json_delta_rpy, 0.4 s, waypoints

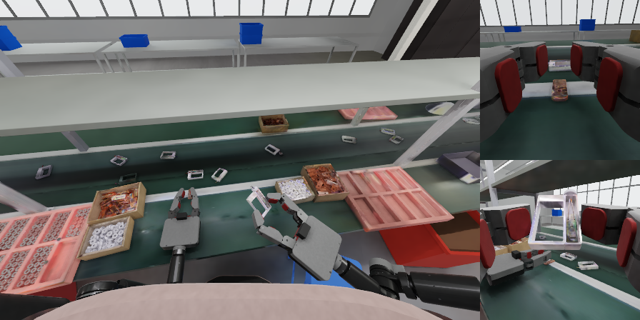R 350 -71 257, 60 78 17, 80 -60 -2, 33. L 524 259 59, 99 11 -1, 11 -99 -4, 36. Base. Camera 80 2 759, 69 -1 -73, 0 -100 1

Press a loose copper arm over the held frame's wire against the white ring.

{"right": {"position": {"x": -0.3, "y": 0.2, "z": 1.7}, "rotation": {"roll": -0.1, "pitch": 0.3, "yaw": 0.1}, "grip": 0.22}, "left": {"position": {"x": 0.6, "y": 3.0, "z": -2.4}, "rotation": {"roll": 0.1, "pitch": -0.8, "yaw": 0.0}}}
